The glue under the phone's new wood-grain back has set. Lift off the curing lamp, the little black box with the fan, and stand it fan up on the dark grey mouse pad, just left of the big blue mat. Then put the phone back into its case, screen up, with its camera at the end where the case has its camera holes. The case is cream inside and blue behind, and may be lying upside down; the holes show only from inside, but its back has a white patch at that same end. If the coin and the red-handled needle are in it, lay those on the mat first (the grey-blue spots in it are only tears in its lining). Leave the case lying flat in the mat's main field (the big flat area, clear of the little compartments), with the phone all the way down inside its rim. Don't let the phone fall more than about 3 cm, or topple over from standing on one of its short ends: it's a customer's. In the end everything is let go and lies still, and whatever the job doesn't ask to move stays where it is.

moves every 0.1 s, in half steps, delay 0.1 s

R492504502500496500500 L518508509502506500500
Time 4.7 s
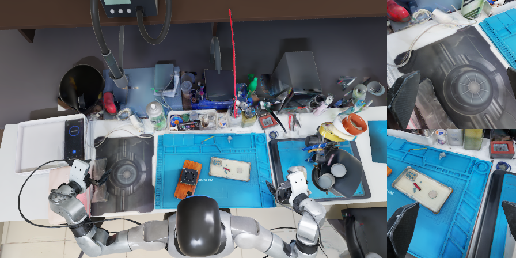C569 R574725291466560573592506538082e584720227 L418728301540557572589494455082e424721237

R486510505500492500500 L537516518504514500500
R465524512502480498500 L578530538506530500500
R449536517502470498500e496510496 L609544554508542502500
R433546523504460496500e498512500 L636552547506556504500e499508524
R423552524504456498500 L647556532504562504500e499500528
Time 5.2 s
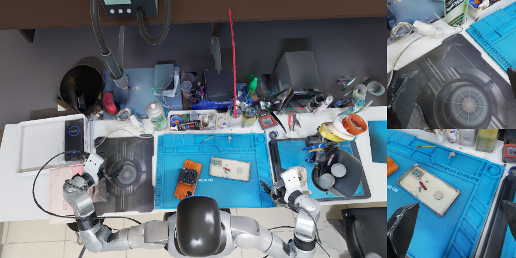C569 R567731294456559567585505552082e585722229 L435734310554554564577498436082e424724241

R417554526506452498500 L652550506500570506500
R419558526504454496500 L655542488500574508500
R419558526504454494500 L650542466495574514500
R417558524504452494500 L645542453493574514500
R423556522504454496500 L641542447491574516500
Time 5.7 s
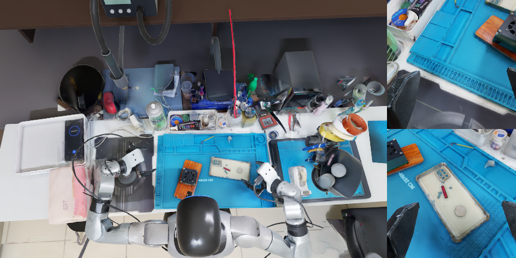C569 R549742300435557550562502578082e586725235 L468742308575560528532504405082e425723252

R429554520502458496500 L639544445491574516500
R441546515502466496500 L623550446487568519500
R451538510502470496500 L609548450487560519500
R468526506500480498500 L574536464491542518500
R478518505500486498500 L547526476495528514500
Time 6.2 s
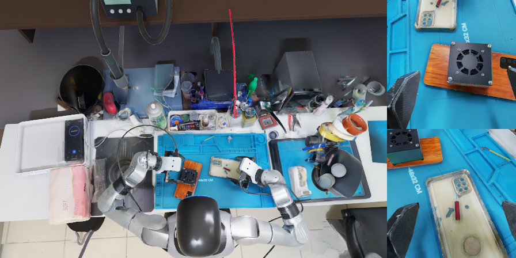C569 R537751304426557534542500591082e587727245 L496749298573568487481501402082e431727269

R488508499502492498500 L518514491498512508500
R492500500504494498500 L508506498500506502500
R496494500
R496494500 L502496502
R496492502 L504496502
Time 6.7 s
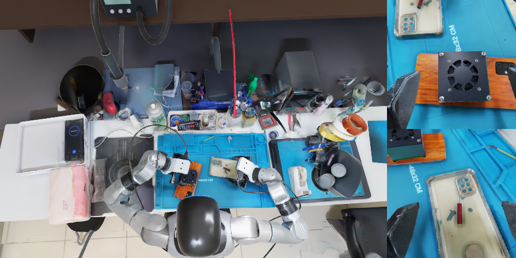C569 R536753304425558532539500592082e587727247 L498751296569570482476498403082e434728274

R496492502 L504496502
R496494502 L502496502
R498496500 L502496502
hold
hold
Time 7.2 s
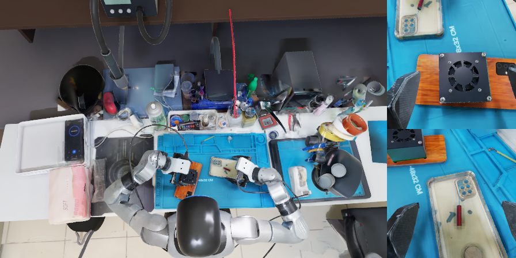C569 R536752304425558532539499592082e587727247 L498751296570570482476499403082e434728274

hold
hold
L500512498500496500500
L500526494500494500500
L500540494502494500500
L500546496502494500500
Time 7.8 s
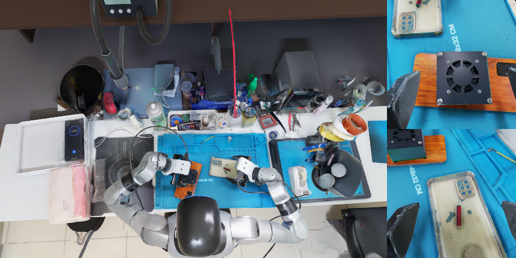C569 R536752304425558532538499592082e587727247 L498754295570569483478498402082e434730273

L498542498
L500534498
L500518500
L500510500
L500504498
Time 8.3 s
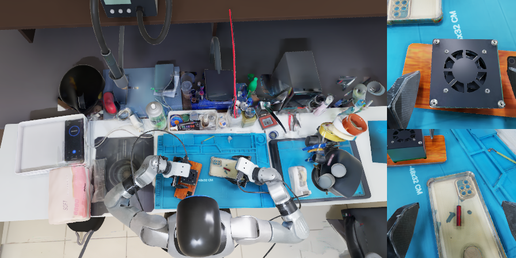C569 R536752304425558532538498592082e587727247 L498760296570570485480500402082e433733270

L500504498
L500504496
L500504496
hold
hold
hold
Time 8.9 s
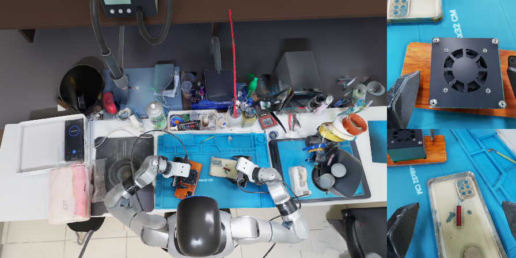C569 R536752304425558532538498592082e587727247 L498761295570569485480499402082e433733270

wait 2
L500500500500500500467
L500500500500500500467
L500500500500500500480
L500500500500500500489
L500500500500500500489
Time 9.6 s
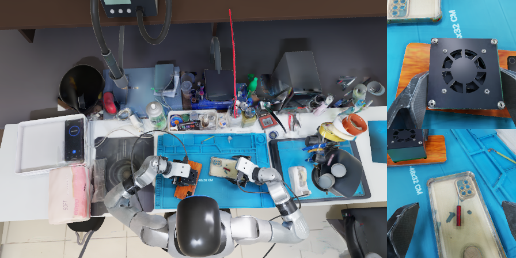C569 R536752304425558532538498592082e587727247 L498761295570569485480499402062e433732270

L500498500500500500489
L500480500
L500460500
L463446512500486500490
L425446524500474500490
L388464536500460498490
L378474544502456494490
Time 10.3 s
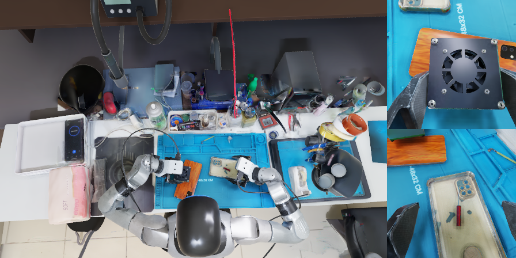C569 R536752304425558532538498592082e587727247 L486754298569572494494498400062e429727265

L369480551504454494490
L367474557508454494490
L363476559508452494490
L359478557508450496490
L371490551508456498490
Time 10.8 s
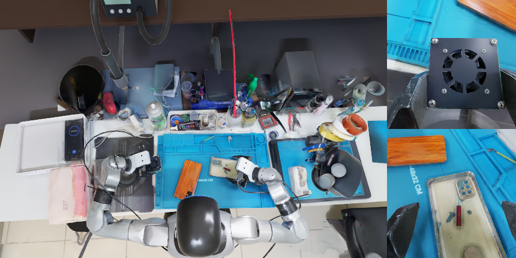C569 R536752304425558532538498592082e587727247 L456753309568570520531497405062e424722253

L382506544506460500490
L425530526504476500490
L459548512502488500490
L486544501e502508502
L492532502e500500500
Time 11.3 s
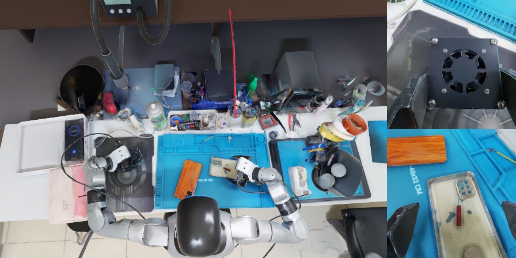C569 R536752304425558532538498592082e587727247 L441760314564570533546499411062e425725254

L496518502
L500510504
L500502504
hold
hold
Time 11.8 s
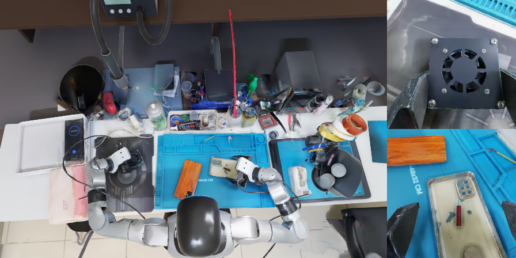C569 R536752304425558532538498592082e587727247 L441763314563570532546500411062e425725254

hold
hold
hold
hold
hold
R500500500500500500460 L500500502500498500521
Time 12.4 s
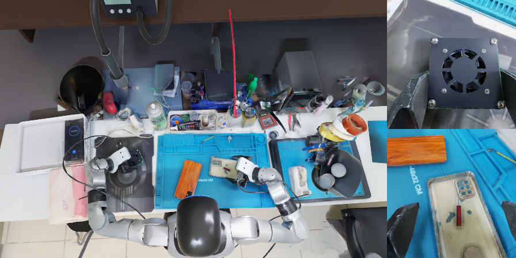C569 R536752304425558532538498592082e587727247 L441763314564570533547499411062e425725254

R500500500500500500460 L500500502500498500521
R500516502496500498460 L500480498498500500514
R502530504494502496471 L500462498
R504544504490502493483 L516430501502506506500
R506550504490502493494 L530408506505510510500
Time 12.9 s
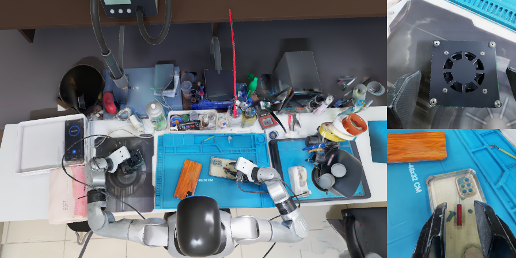C569 R536756304426560530538500592020e586728248 L441759315563571533547500412081e425723254

R504548502494502496500 L558414507507520518500
R502542500 L576434508509526524500
R500534498 L562464501505520524500
R500532498 L536486498501512520500
R500522498 L514500499499504512500
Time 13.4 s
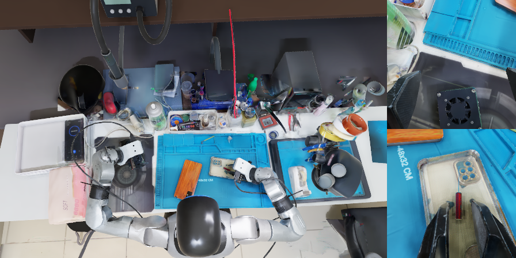C569 R536764305428562530538501592020e585730249 L454744316558576529532511406081e425717257

R500512498 L502500500500502506500
R500504498 L496502500
L494500502
R498504498 L494498502
R498504498 L496498502
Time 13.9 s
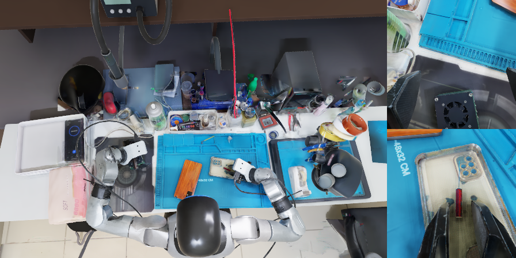C569 R536765305428562530539501592020e585731249 L455744316557577527531511405081e425716258

L496498502
L498498502
hold
hold
hold
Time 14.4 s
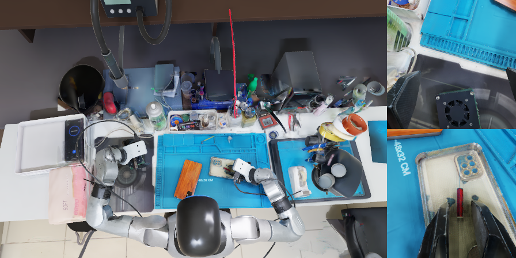C569 R536765305428562529539501592020e585731248 L455744316556578528531512406081e425716258

hold
R500500500500500500480
R500500500500500500480
R500500500500500500493
R500500500500500500495
R500500500500500500495
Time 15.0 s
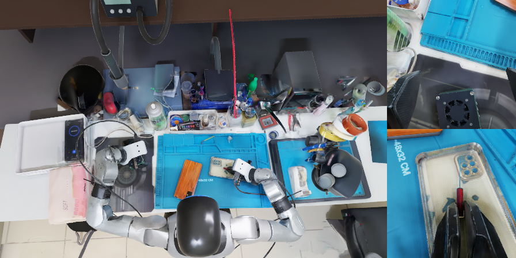C569 R536765305428562530539501592006e585731248 L455744316556578528531512406081e425716258

R500500500500500500495
R500484500
R500468500
R488456467500484500495
R477454437500468502495
R465470408500454502495
R459480400504448502495
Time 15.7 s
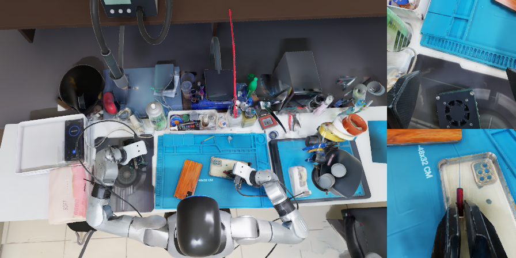C569 R534759296424563518526503597006e586728246 L455744316556578528531512406081e425716258

R468506424504460500495
R480526455504474498495
R491532482502488500495
R497528490
R500522496
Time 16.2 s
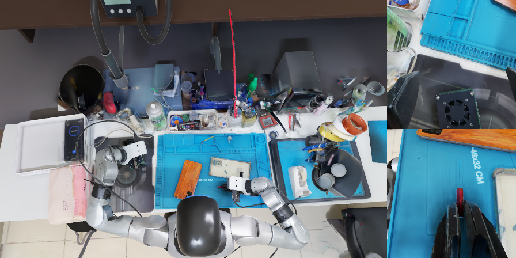C569 R529763285422562505507501600006e586728242 L455744316556578528531512406081e425716258

R500518498
R498510498
R498504498
hold
hold
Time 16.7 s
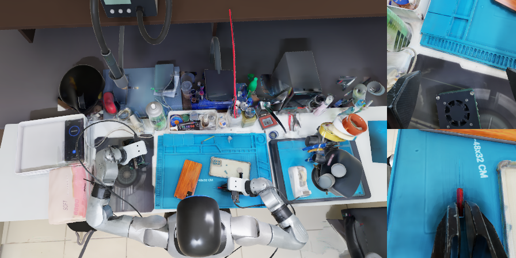C569 R529765285422562505507501600006e586729242 L455744316556578528531512406081e425716258

R498500498500500500529
R498500498500498500529
R500478498498500500520
R502456500
R538448534496516500500
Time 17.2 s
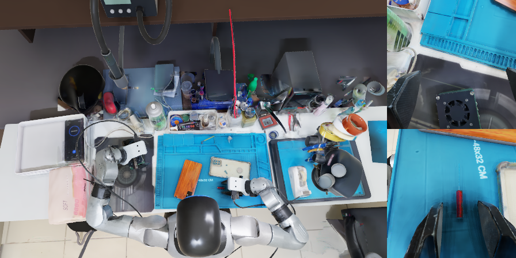C569 R530762285422563505507501600033e586728243 L455744316556578528531512406081e425716258

R573454570494532500500
R598470589494540494500
R601482591499540486500
R579490568499532486500
R556494547501524490500
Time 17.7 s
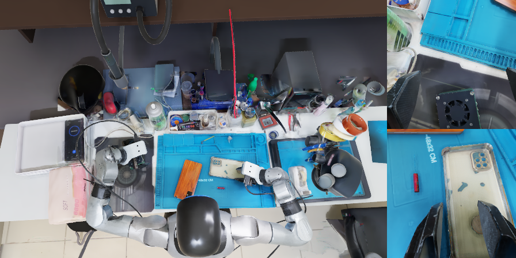C569 R546756301429567521530502595033e587723246 L455744316556578528531512406081e425716258

R531496526500512494500
R517496515502506496500
R508496506
R506498504
R506496504
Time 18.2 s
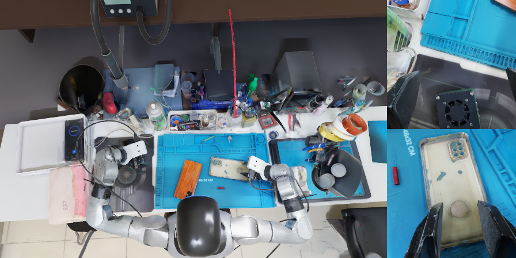C569 R550756303431569524535502594033e588722247 L455744316556578528531512406081e425716258

R506496504
R504496504
R504498504
hold
hold
hold
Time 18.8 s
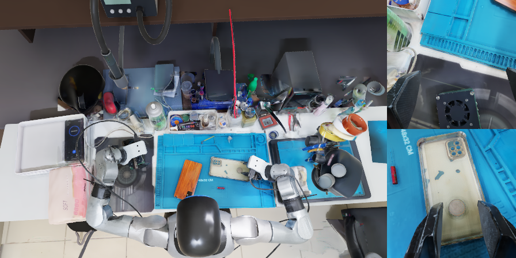C569 R550756304432569525535502594033e588723247 L455744316556578528531512406081e425716258

hold
R498518500
R496536500
R496544500
R496544498
R496538498
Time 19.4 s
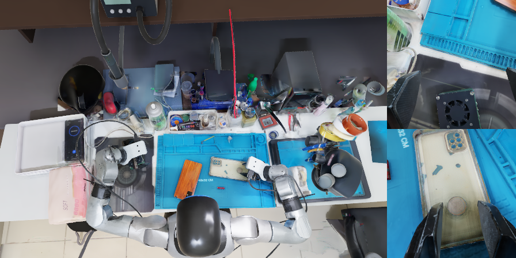C569 R550762304432569525535501594033e587725247 L455744316556578528531512406081e425716258

R496532498
R498520498
R498510498
R496504498
R496504498
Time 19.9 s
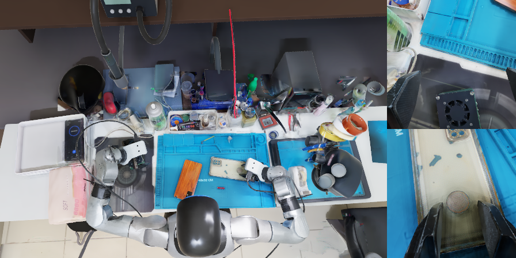C569 R550766304432569524535501594033e587727247 L455744316556578528531512406081e425716258

R496504498
R496502498
R496502498
R498502498
R498502498498500502478
R498502498498500502478
R496502496498498502488
R498502496498498500490
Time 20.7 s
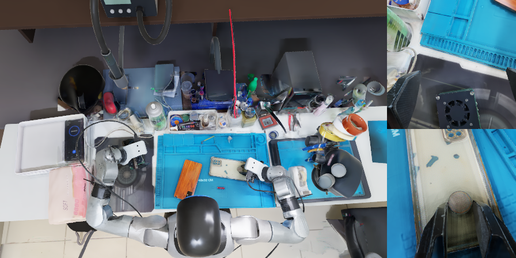C569 R550766305433569526536500593022e587727247 L455744316556578528531512406081e425716258

R498502496498498500490
R498502496498498500490
R498498496 L518502499504506508500
R498492496 L536504498505514516500
R498478496 L572512494510530535500
R500466496 L597522489514542547500
R499458488 L607530485515548557500
